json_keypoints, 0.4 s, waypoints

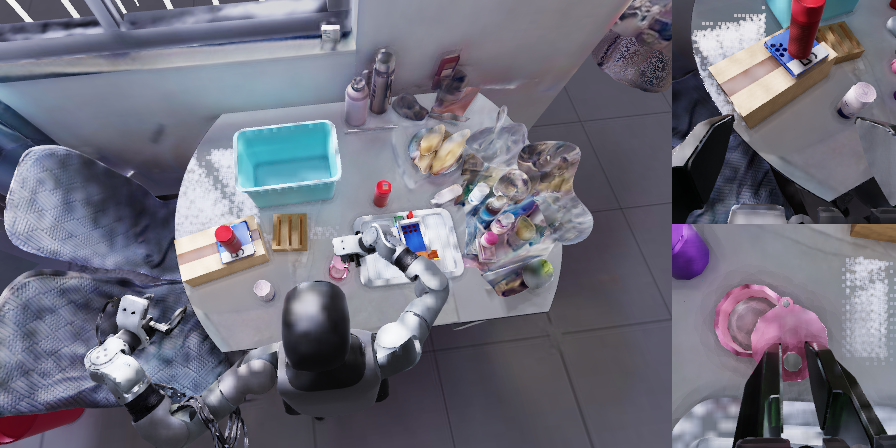R 283 -64 40, -7 54 -84, 99 10 -2, 15. L 147 358 246, 73 -35 -59, -41 -91 4, 82. Camera -21 -20 1068, 37 -2 -93, -8 -100 -1
{"right": {"points": [291.6, -128.4, 140.5, 265.8, -65.4, 40.2, 300.3, -61.9, 39.6]}, "left": {"points": [59.5, 400.6, 317.2, 126.0, 312.1, 248.4, 167.6, 404.9, 244.5]}}

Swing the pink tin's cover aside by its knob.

{"right": {"points": [307.8, -123.3, 144.2, 277.7, -64.3, 42.8, 310.2, -57.6, 42.4]}}
